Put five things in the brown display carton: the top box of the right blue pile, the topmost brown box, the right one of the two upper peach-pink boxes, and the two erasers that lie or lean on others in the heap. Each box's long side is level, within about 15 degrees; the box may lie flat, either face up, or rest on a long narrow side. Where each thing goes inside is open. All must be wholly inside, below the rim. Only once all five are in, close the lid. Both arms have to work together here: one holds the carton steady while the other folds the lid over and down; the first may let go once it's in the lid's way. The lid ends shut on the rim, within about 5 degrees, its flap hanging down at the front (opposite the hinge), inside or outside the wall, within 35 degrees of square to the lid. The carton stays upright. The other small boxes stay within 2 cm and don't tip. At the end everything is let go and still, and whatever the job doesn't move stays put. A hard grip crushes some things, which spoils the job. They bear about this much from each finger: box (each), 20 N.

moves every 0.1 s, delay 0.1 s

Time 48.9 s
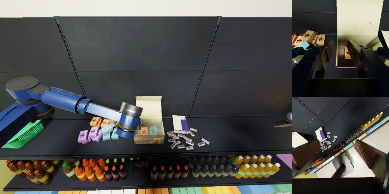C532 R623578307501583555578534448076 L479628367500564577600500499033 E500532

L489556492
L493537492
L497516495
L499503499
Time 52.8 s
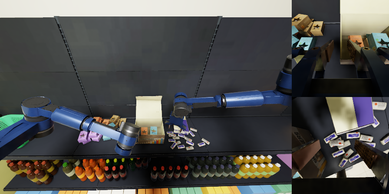C532 R549653371510597520590499457076 L476647364501564576600500499033 E500532

hold
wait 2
R500506500500499500495
R499512499500498500495
R499514498500498500495
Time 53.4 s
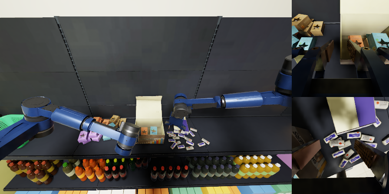C532 R548656371510597521591500458072 L476647364501564576600500499033 E500532

R499514498
R499509499
R497509499
R496511500
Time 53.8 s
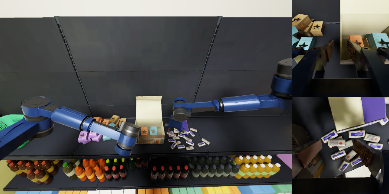C532 R548660370510597521591499459071 L476647364501564576600500499033 E500532

R498513500
R499514500
R500511499
R500505499500499500495
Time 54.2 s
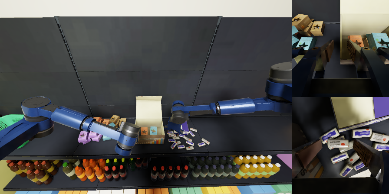C532 R547666370510597521591499460071 L476647364501564576600500499033 E500532

R500501500500499500495
R500500500500500500495
R500500500500500500495
R500500500500500500495
